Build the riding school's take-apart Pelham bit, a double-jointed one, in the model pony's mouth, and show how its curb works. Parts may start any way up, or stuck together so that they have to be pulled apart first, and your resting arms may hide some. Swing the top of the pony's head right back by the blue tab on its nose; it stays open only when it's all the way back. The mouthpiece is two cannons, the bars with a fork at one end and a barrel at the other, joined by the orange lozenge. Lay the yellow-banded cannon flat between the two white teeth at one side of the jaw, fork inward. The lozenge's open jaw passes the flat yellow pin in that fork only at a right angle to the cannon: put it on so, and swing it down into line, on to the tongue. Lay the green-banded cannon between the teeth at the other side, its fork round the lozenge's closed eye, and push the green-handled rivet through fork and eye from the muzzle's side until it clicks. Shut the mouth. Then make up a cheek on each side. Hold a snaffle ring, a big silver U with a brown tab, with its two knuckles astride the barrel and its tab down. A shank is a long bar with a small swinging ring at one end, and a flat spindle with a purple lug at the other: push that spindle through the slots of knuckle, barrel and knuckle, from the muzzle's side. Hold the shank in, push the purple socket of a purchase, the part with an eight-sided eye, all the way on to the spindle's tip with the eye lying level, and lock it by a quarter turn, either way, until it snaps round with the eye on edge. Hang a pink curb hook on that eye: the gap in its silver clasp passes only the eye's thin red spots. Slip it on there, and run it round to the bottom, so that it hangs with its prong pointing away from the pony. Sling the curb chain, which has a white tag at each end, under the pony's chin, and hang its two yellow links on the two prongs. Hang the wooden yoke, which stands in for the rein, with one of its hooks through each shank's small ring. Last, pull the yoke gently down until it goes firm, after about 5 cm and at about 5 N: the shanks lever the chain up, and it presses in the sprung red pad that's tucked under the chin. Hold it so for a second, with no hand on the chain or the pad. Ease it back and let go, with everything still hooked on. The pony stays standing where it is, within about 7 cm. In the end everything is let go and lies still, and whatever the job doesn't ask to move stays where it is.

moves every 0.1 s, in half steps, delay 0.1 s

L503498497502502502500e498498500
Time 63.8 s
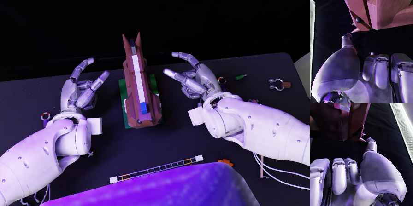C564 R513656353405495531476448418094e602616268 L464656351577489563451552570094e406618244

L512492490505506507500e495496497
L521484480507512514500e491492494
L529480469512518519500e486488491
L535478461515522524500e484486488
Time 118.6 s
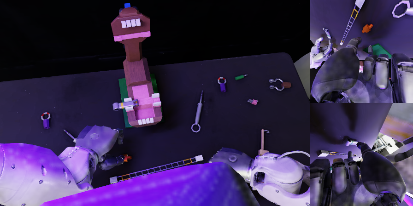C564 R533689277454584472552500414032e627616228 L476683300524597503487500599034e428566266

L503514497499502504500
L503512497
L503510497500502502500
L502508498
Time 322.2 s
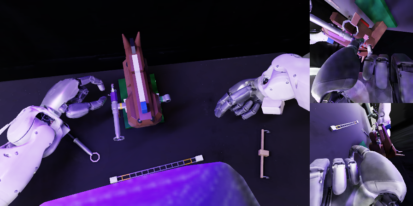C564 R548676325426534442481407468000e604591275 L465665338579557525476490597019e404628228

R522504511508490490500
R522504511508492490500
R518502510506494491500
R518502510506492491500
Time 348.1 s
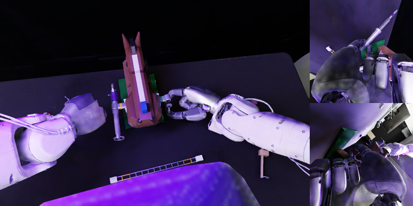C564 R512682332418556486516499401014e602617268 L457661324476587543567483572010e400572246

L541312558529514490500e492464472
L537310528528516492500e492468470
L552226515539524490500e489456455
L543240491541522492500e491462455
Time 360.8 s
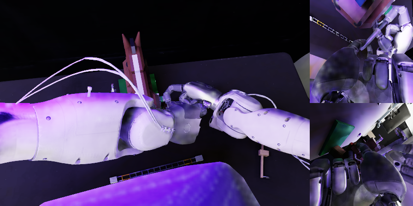C564 R511676332419557487516500401025e605613268 L515662310492590543598499521010e434568269

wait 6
L499500504
L499500506
L499500506
L498500508
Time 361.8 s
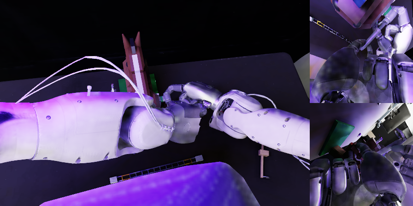C564 R511676332419557487516500401025e605613268 L515662310492590543598499521010e434569269

L498500508
L500500500
L500500500
hold
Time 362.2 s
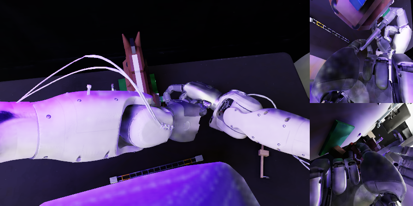C564 R511676332419557487516500401025e605613268 L515662311492590543598499521010e434569269

hold
L500500502
L499500506
L498500508
L498500508
L498500508
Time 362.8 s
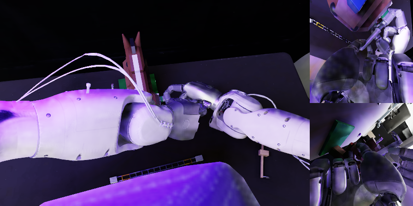C564 R511676332419557487516500401025e605613268 L515662312492590543598499521010e434569269

L498500508
L498500508
L499500506
L499500506
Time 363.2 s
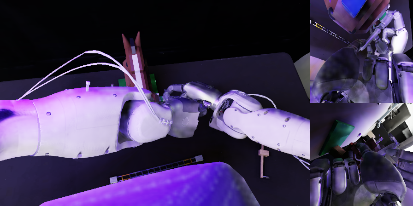C564 R511676332419557487516500401025e605613268 L515662314492590543598499521010e434569269

L498500508
L498500508
L498500508
L499500504
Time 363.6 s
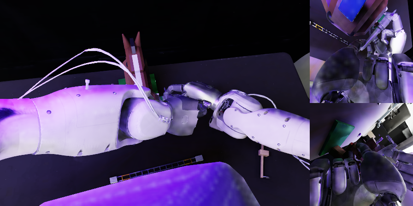C564 R511676332419557487516500401025e605613268 L514662315492590543598499521010e434569269

hold
hold
hold
L500500502500500500518
L500500502500500500518
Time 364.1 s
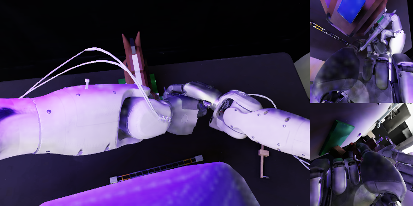C564 R511676332419557487516500401025e605613268 L514662315492590543598499521012e434569269

L500500500500500500511
hold
hold
hold
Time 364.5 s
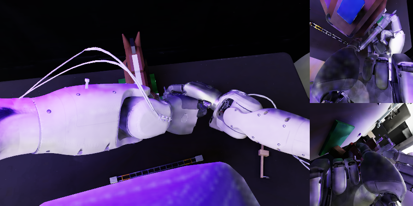C564 R511676332419557487516500401025e605613268 L514662316492590543598499521023e434569269

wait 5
R502498500 L500488498
R506498501 L501476496
R508498502 L501472496
R506498501 L499474496
R506496501 L499474496
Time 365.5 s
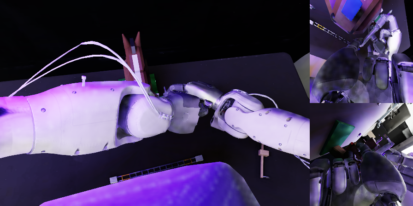C564 R512675333419557487516500401025e605613268 L514658315492590543598499521023e433567268

R506496501 L501478496
R506498501 L500478498
R506498501 L500474500
R506496501 L500472500
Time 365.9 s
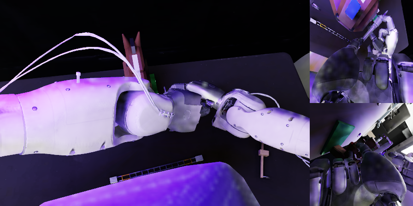C564 R513675333419557487516500401025e606612268 L514652314492590543598499521024e432564267

R506496501 L500472500
R506498501 L500472500
R506498501 L500472500
R506498501 L500480500
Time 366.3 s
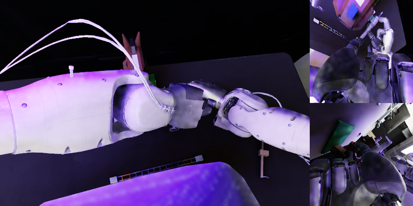C564 R514675333419557487516500401025e606612267 L515647314492590543598499521024e431561265

R504496501 L498480500
R504494501 L498474500
R506494501 L500472500
R506496501 L500472500
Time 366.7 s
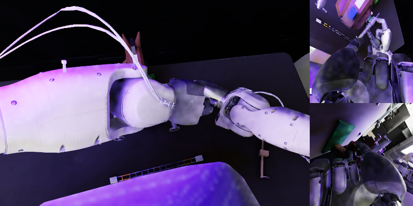C564 R516674333419557487516500401025e607612267 L514641314492590543598499521024e430558264

R506496501 L500472500
R506496501 L500472500
R504496501 L500480500
R502494500 L500480500
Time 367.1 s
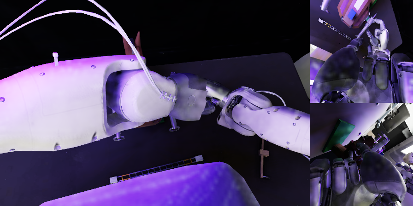C564 R517673333419557487516500401025e607611267 L514636314492590543598499521024e429556262

R504494501 L500474500
R504494501 L500472500
R504494501 L500472500
R504494501e506504491 L500472500
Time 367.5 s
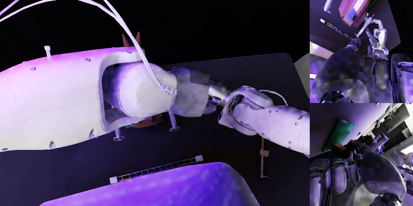C564 R517672334419557487516500401025e608611266 L515630314492590543598499521024e429553261

R504494501e506506491 L500476500
R504496499 L500478500
L498488500
R502498500 L498488502e506484493
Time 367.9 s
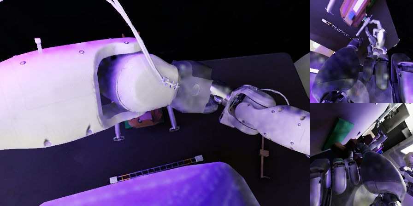C564 R518671334419557487516500401025e609611265 L515626314492590543598499521024e428551259

R502498500 L500484500e508480492
R504496501 L502484500
R504496501 L500488500
L500488500
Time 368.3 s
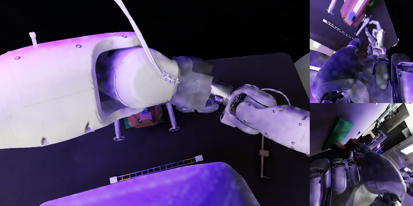C564 R518670334419557487516500401025e609611265 L514623314492590543598499521024e429549258

R502498500 L500488500
R502496500 L500488500
L500490500
L500492500e508486493
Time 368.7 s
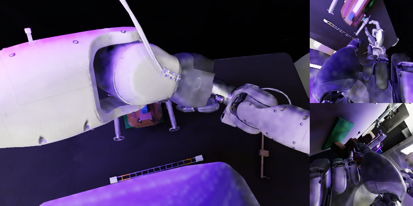C564 R519670334419557487516500401025e610611265 L515620314492590543598499521024e429548257

R502498500 L500492500e508484492
L500492500
R502498500 L500492500
L500492500
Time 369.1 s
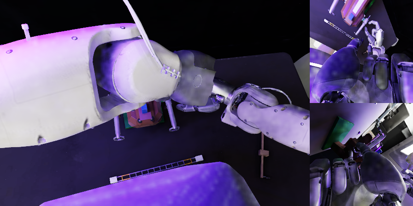C564 R519670334419557487516500401025e610610265 L514619314492590543598499521024e430546256

R500498500 L500494500
R500498500 L500494500
R502498500 L500492498e508486493
R502498500 L500492500e508484492
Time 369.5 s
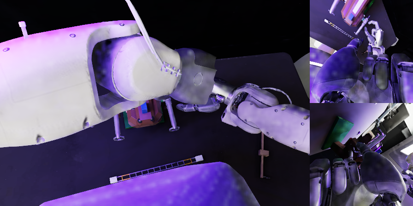C564 R519669334419557487516500401025e610610265 L514617314492590543598499521024e430545256

R502498500 L500492500
R502498500 L500494500
L500496500
hold
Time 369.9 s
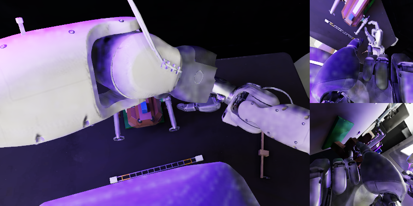C564 R519669334419557487516500401025e610610265 L514616314492590543598499521024e431543255

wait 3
L494502509495494495500e493508503
L476516534486478479500e474528509
L445538566476454462500e450556514
L404564594468432450500e432580514
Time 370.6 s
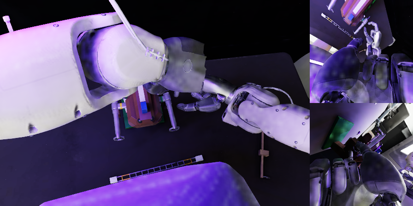C564 R519669334419557487516500401025e610610265 L510618320498594535593490534024e426548256

L358600606463414445500e420600503
L305640599460400448500e416612490
L260676569460392457500e418612472
L231700523460390469500e425606457
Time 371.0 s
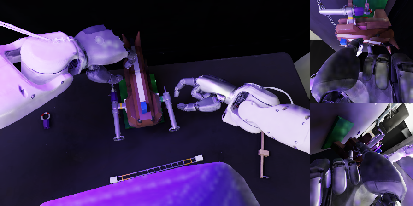C564 R519669334419557487516500401025e610610265 L475643341520597514541479589024e410569255

L225700473463396480500e438592448
L250678435469410491500e451572444
L306634423476432499500e465550454
L386578442485460501500e480528471
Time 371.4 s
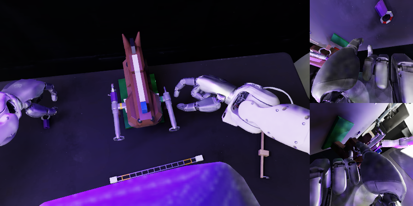C564 R519669334419557487516500401025e610610265 L419683334525597507468502595024e398587245

L458528477496486501500e492510488
L495504497
hold
hold
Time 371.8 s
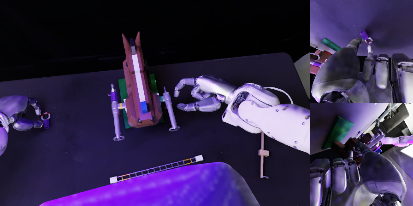C564 R519669334419557487516500401025e610610265 L410690329524597506457506590024e395590242

hold
L500502500500500500516
L500506500500500500516
L500508500500500500508
L500506500
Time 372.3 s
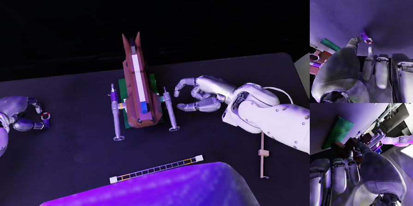C564 R519669334419557487516500401025e610610265 L409690329524597506457505590038e396590242

L502506500500500500517
L502506500500500500516
L502506500500500498508
L500506500
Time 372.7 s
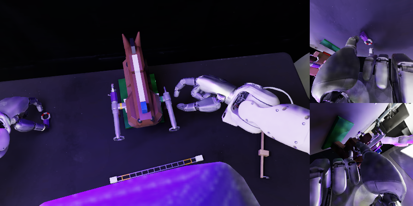C564 R519669334419557487516500401025e610610265 L410692329524597506457505590053e396591243

L500508500500500500514
L502508500500500500514
L502506500500500500507
L502506500
